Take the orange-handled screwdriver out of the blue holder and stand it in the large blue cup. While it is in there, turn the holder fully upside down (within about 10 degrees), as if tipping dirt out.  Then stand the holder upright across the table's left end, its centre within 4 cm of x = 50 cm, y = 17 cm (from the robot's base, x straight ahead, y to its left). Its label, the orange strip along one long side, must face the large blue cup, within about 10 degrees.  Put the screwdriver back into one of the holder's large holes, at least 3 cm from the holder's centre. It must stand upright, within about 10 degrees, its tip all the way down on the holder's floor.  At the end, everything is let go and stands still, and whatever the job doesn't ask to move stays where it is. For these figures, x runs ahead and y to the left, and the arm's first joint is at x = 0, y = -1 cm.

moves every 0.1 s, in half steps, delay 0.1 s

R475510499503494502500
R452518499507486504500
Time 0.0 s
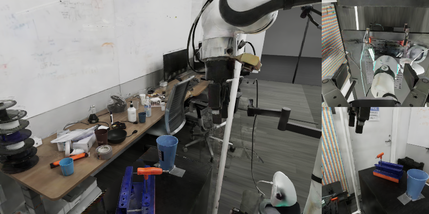C522 R539564377506596472546522586089e633495330

R407536497512474507487
R375550496518466508487
R350562495521458508481
R337566497523454509491
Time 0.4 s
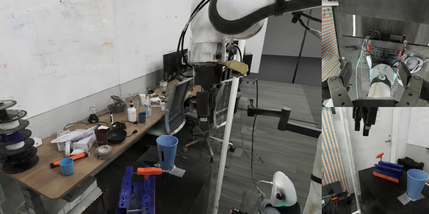C522 R525569375504598480533517593075e627493334

R330566502525452508483
R327562507525452508491
R340572508521456508487
R354582507519460507494
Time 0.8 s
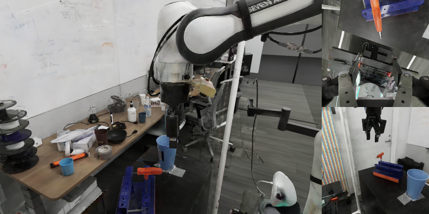C522 R502580374502600494511506599057e613489339

R394584510513472505494
R427580510510480503500
R454560510506488501500
R472540509503492502500
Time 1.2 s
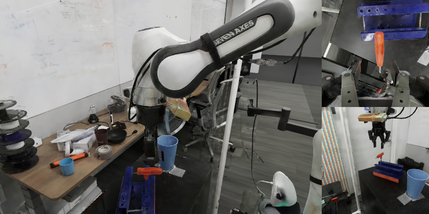C522 R490593374501600498501502600050e600488344

R482522508503494502500
R485512505503494502500
R488504505503494502500
R491502504503494502500
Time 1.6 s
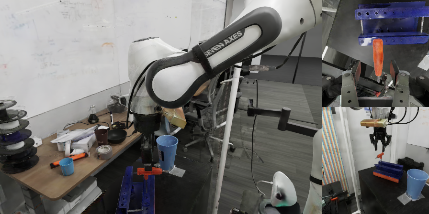C522 R489597375502600498500502600050e596489345

R491500504502494504500
R489500503502496504500
R491500504502496504500
R492500502
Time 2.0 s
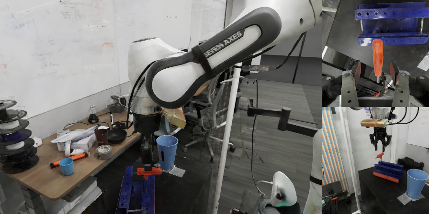C522 R489596375501600499499501600050e596489345

R494502503
R497502501
hold
hold
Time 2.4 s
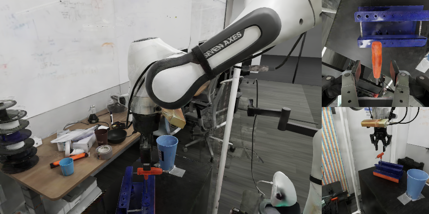C522 R488596375500600499498501600050e596489345

hold
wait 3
R500520500
R500540500
R500548500
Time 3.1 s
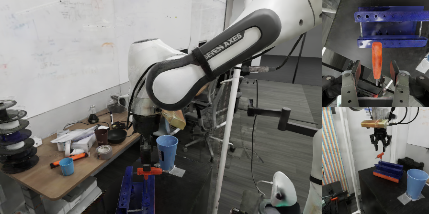C522 R488598375500600500498500600050e595489345

R500546500
R500534500
R497522501
R497510501
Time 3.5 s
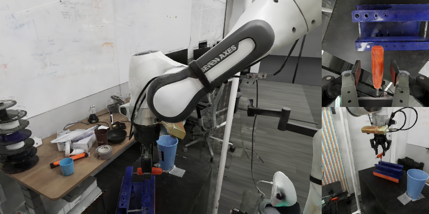C522 R488605375500600500498500600050e593489346

R497504501
hold
hold
R500500500501502498460
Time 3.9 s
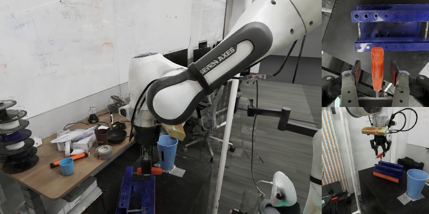C522 R488605375500600500498500600050e593489346

R500500500501502498460
R500500500501502498460
R500500500500502500463
R500500500500502500473
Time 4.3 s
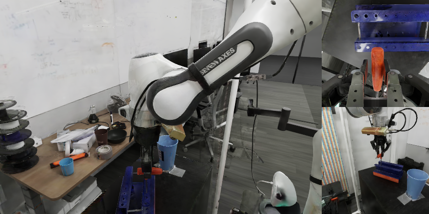C522 R488605375500600500497500600020e593489346

R500500500500502500481
R500500500500502500481
R500500500500502500481
hold
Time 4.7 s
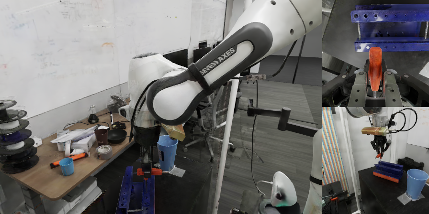C522 R488605375500600500498500600019e593489346

hold
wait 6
R500474500
R500448500
R500408500
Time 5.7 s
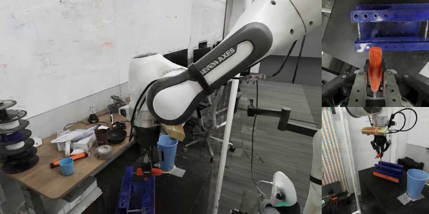C522 R488605375500600500498500600019e594489345

R500374500
R503350499
R505342499
R518338517
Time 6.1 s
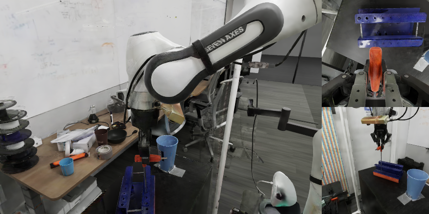C522 R487587375499600501498499600019e599489344

R528336535499500502490
R549370579497498505490
R566404617497494510490
R582450645496492511490
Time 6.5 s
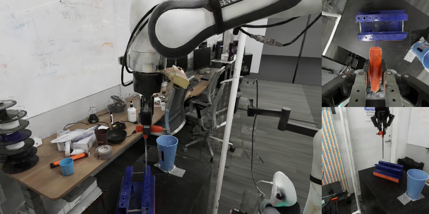C522 R490567384495600501500498600019e605488343

R589482652496492511490
R591500649497490512490
R587510644498490515490
R578510636499490518490
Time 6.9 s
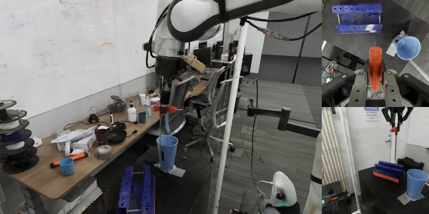C522 R502565409490600500499499600019e610489344

R573510629498490520490
R558506603497490517490
R543504581495490516490
R524502554496492514490
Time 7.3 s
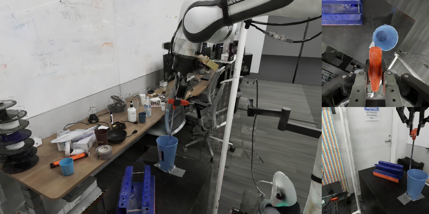C522 R514567428485599501497499600019e611489346

R511502537496492511490
R501500522497494510490
R498498515498494508490
R496496511498494508490
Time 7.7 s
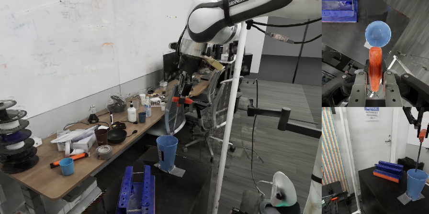C522 R516568432482598500495499600019e612489347

R495496509498496508490
R496496507496496507490
R494496506496496507490
R494496506496496507490
R494496506496496507490
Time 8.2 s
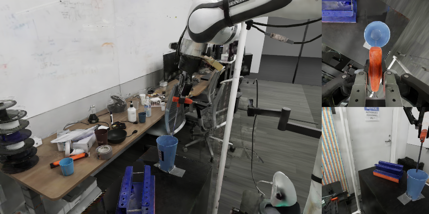C522 R516568432482598500495499600019e612489347

R496496507497496505490
R499496506
R498496503
R497496501
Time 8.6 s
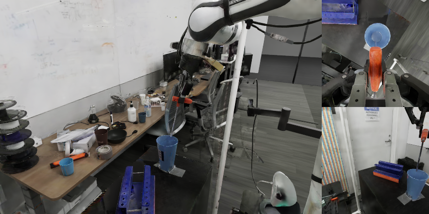C522 R516567433479598498493500600019e611489347

hold
hold
hold
hold
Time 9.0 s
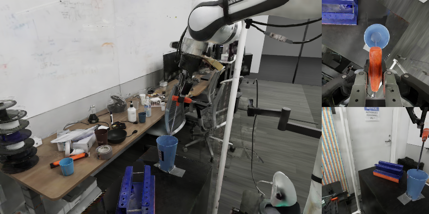C522 R515567433479598498493500600019e611489347

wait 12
R503524499501500503490
R504550500500500507490
R508598502501500514490
R511636504501500522490
R516660505501502526490
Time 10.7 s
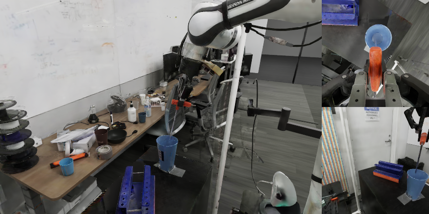C522 R515576433475597497493501600019e611489348

R520666502501502526490
R512642500501500522490
R501614498504500516490
R493578500506500510490
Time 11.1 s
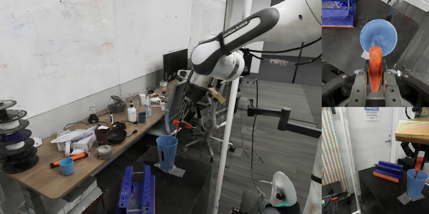C522 R517598433465594495493503600019e608489351

R490554501506500506490
R494536503507500504490
R497526505507500504490
R501518505505502503490
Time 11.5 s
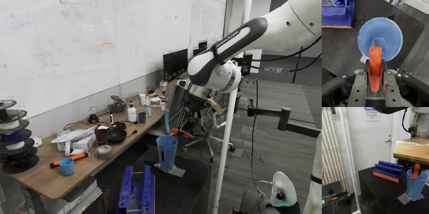C522 R515603432464593495493502600019e605489353

R504514505505502503490
R506512506505502503490
R506512506505502503490
R506512506505500503531
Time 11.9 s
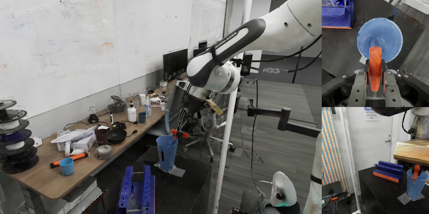C522 R515604432464593495493502600019e604489353

R506512506505500503531
R505510503503500502531
R504508500502500501522
R502504497502500501513
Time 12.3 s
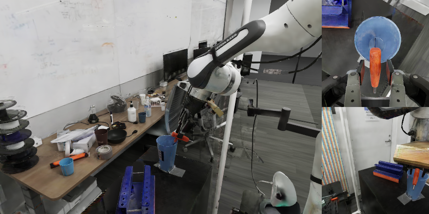C522 R515605433463593497493500600047e604489354

hold
hold
hold
hold
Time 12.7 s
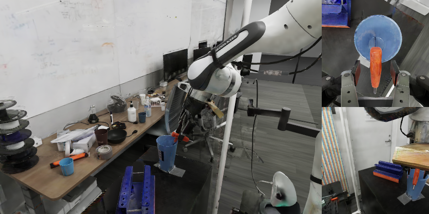C522 R515605433463593498493500600051e605489354

hold
hold
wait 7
R511476502
R521452503
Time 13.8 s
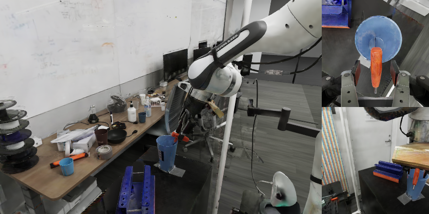C522 R515605433462593498493500600051e606489353

R519422483498514496500
R518402464492528493500
R487424432488548488500
R461456408486562485500
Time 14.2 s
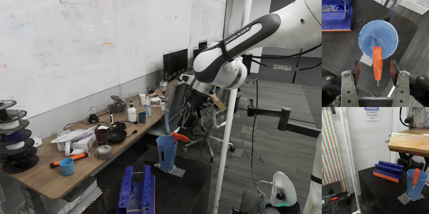C522 R515593430462593500504502600051e612489348

R444490393486572480500
R439514390485576478500
R437520398486580476500
R436520407487582479500
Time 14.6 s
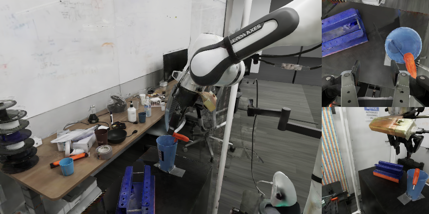C522 R504591411470595503538509592051e613489342

R434520415487582479500
R433522417486582476500
R435530429486582476500
R434538438485582475500
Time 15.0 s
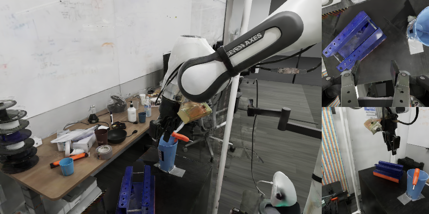C522 R495593394479598506571511569051e607489339

R443558455485582475500
R452574467485582475500
R462592485486580476500
R471604494485578478500
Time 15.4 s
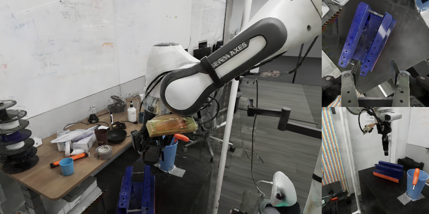C522 R488602385490599504593508535051e597489343

R481600505489564480500
R484590511490552482500
R485568514495534488500
R482552515498520492500
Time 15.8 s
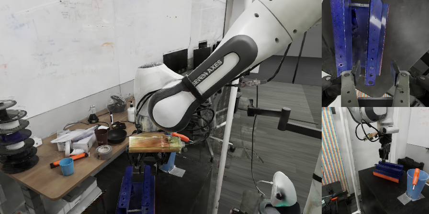C522 R488615384498600499600502508051e587490348

R483536513500512496500
R484526511502506497500
R486518512504506498500
R487512511504504498500
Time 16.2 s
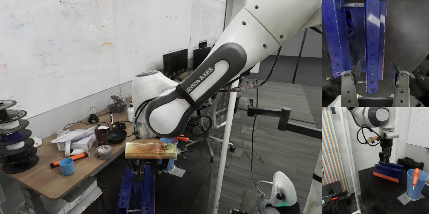C522 R487619385499600499600501505051e584491351

R487510511
R488510509
R488510509
R488510509
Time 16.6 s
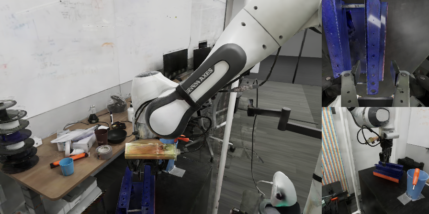C522 R487619385499600499600501505051e583491351

R489508507
R491506507
R495504504
hold
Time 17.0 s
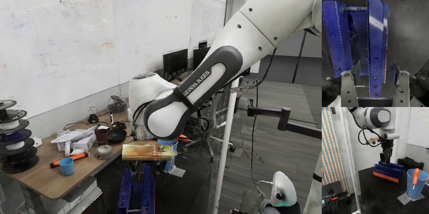C522 R485620386500600500600500504051e582492352

hold
R503498499
R504496498
R505498499
R505498499
R505498499
R505498499
R505498499
R505498499
R505498499
R505498499
R505498499
R505498499
R505498499
R505498499
R505498499
